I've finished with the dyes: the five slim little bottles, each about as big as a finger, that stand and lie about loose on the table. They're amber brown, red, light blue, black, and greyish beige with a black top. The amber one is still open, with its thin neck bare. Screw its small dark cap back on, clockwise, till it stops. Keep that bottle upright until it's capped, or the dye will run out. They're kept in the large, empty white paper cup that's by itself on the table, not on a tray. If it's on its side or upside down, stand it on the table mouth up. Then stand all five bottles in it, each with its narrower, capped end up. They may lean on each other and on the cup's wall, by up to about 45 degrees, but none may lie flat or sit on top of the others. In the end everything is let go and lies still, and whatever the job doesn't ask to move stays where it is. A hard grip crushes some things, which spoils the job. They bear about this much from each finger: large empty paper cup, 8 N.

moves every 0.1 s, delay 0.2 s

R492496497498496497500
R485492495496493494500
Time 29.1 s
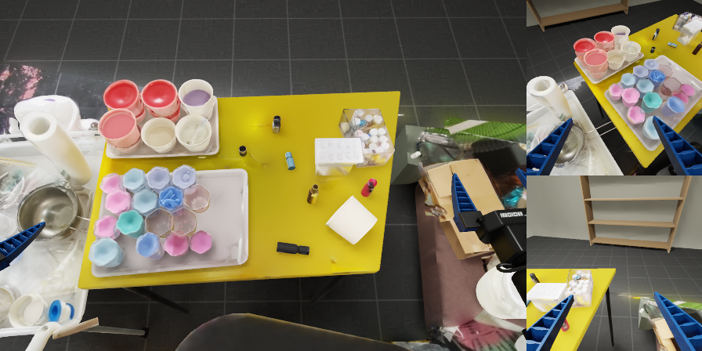C564 R592627312492526596600500508101e569653207 L407630299545558568584499446101e388620198

R470495490493485488500e540485487
R458503486491479483500e549478483
R455521482488477480500
R452530481487477480500
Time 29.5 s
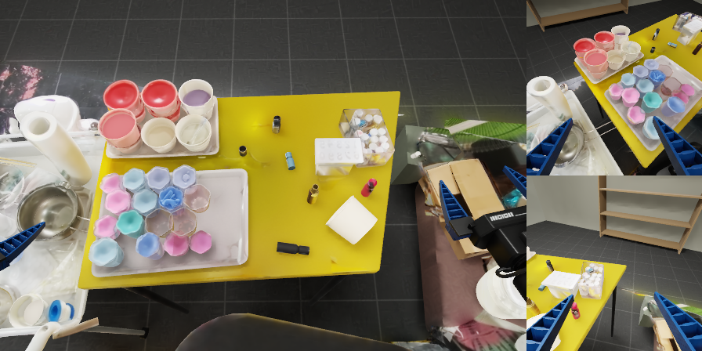C564 R583626309481534592597490524101e578649206 L407630299545558568584499446101e388620198

R453536482488477482500e531479494
R454538484489477483500e532476496
R463545484489482485500
R470544487492485488500
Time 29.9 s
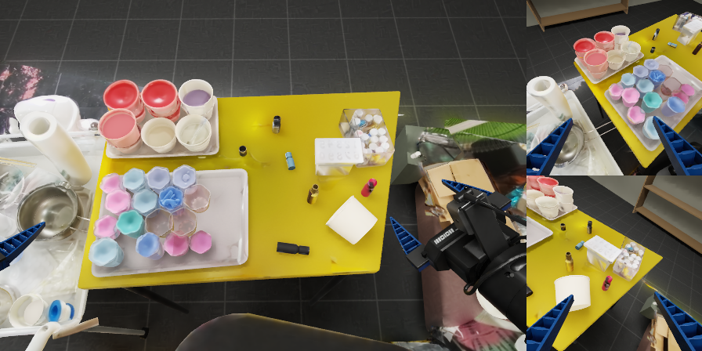C564 R564638302465556575578473556101e590642202 L407630299545558568584499446101e388620198

R478534491495490492500e512489497
R486525495496494495500e516485496
R495515496497496497500
R498505498
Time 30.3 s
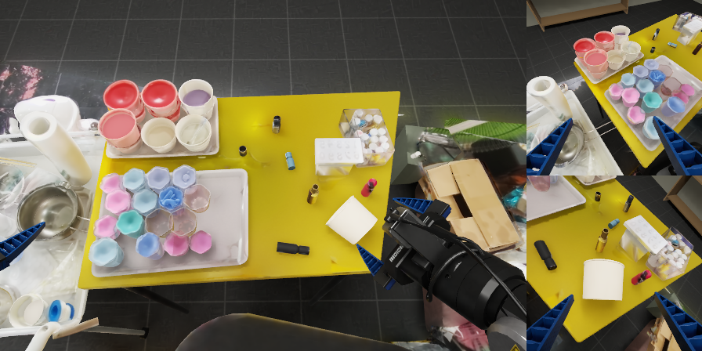C564 R553653298462569562562469572101e596637202 L407630299545558568584499446101e388620198

hold
hold
hold
R496508504
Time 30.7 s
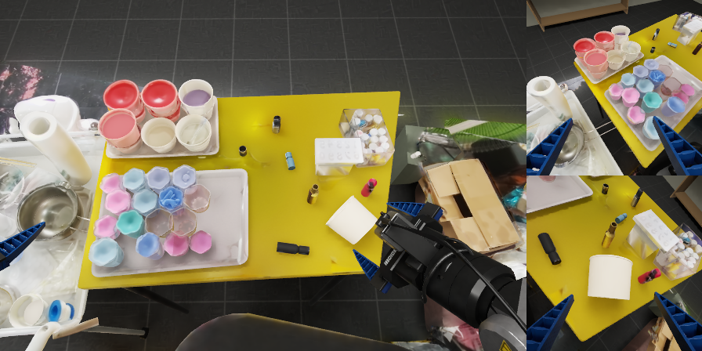C564 R552655298462570560560470574101e598635201 L407630299545558568584499446101e388620198

R492516508501501500500
R490522510e499501501
R489524509e501499502
R493523508499500500493
R493518508499500500493
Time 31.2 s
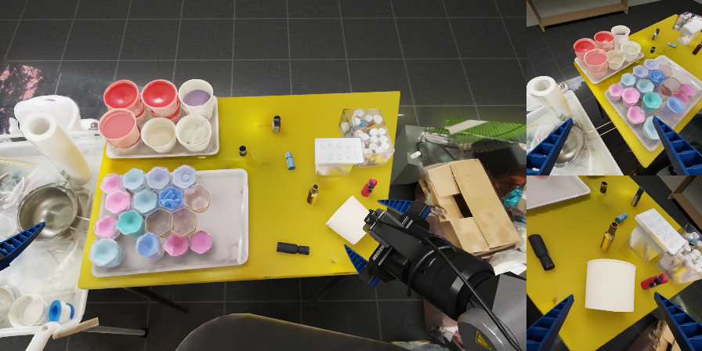C564 R549661301462569561561469573101e596637202 L407630299545558568584499446101e388620198

R496510505500500500467
R498504502500500500470
R500502500500500500482
R500501500500500500495
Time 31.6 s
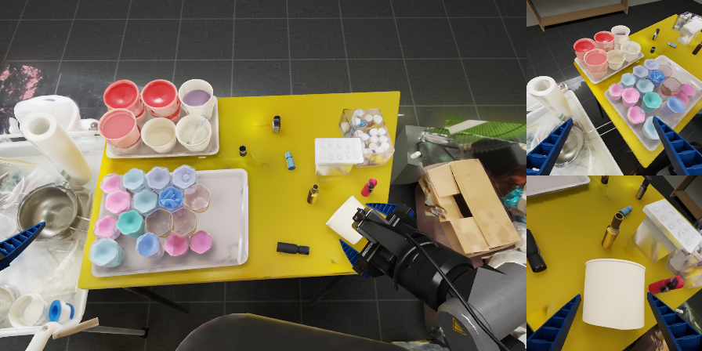C564 R547667304463570561561469573077e595638203 L407630299545558568584499446101e388620198

R500501500
R500502499
R500502499499500500506
R500501499
R500502499499500500514
R500502499499500500506
R500501500500500500493
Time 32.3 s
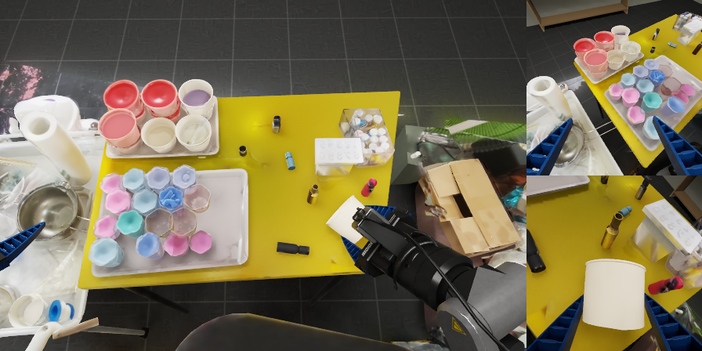C564 R547667304463570561561469573072e595638203 L407630299545558568584499446101e388620198

R499499500500500500489
R499499500500500500495
hold
hold
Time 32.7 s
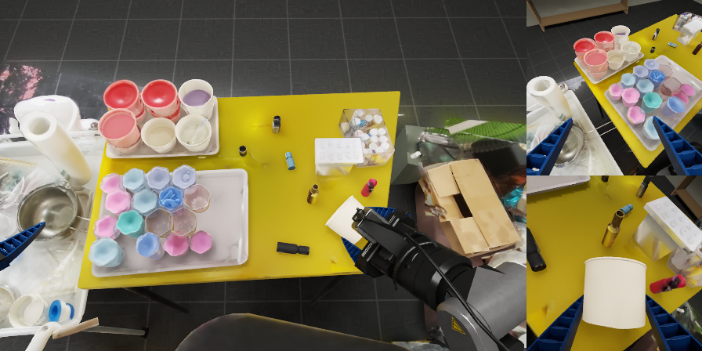C564 R548668304463571560561469573069e595638203 L407630299545558568584499446101e388620198

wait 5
R500492500 L508501506500502500500
R500484500 L515502511500503500500
R493471504505500505500 L529503521500506501500e484482512
R484464506509500510500 L540505529499509501500e479477521
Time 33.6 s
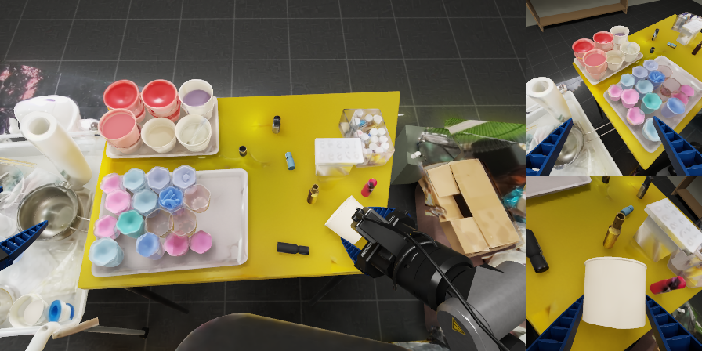C564 R547666303463571560561470574069e595638204 L408631300545558567583499445101e387620200

R472467508514501518500e486511481 L548509530497511502500
R463471510518501523500e474519471 L551507534498511501500
R463478507516501524500 L556506531498512498500
R464480506515501523500 L558507526497513496500
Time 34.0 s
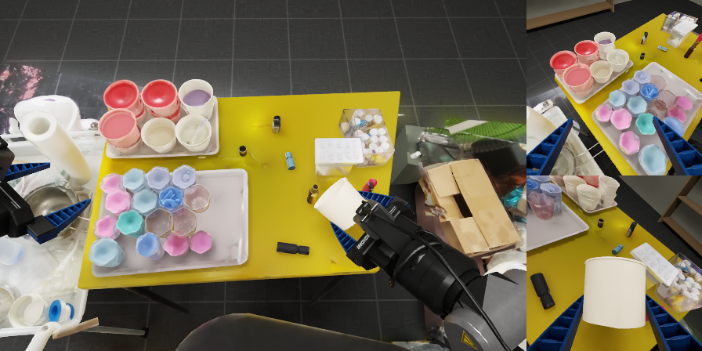C564 R538652307451551571566469568069e592640201 L425633312552560561576499435101e380613211

R474487505511501517500 L561506519494514492500
R481493503507500512500 L562505513492514489500
R492497502503500506500 L563505505491513485500
R498502500 L564505500490514483500
